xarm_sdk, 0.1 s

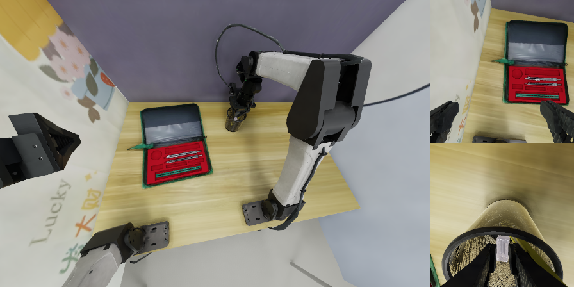R 411 -196 81, 2 9 -100, 9 -99 -9, 12. L 176 247 334, 61 6 -79, 10 -100 0, 81. Camera 53 13 518, 44 -17 -88, -18 -98 9
right.set_servo_cartesian([411.5, -196.1, 81.2, -174.7, -1.4, 5.2])
right.set_gripper_position(120)
left.set_servo_cartesian([176.3, 247.3, 334.3, 179.7, -37.8, 5.7])
left.set_gripper_position(850)

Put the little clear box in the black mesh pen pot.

right.set_servo_cartesian([408.1, -193.5, 62.9, -174.5, -0.3, 4.8])
right.set_gripper_position(258)
left.set_servo_cartesian([176.2, 247.3, 334.2, 179.7, -37.7, 5.6])
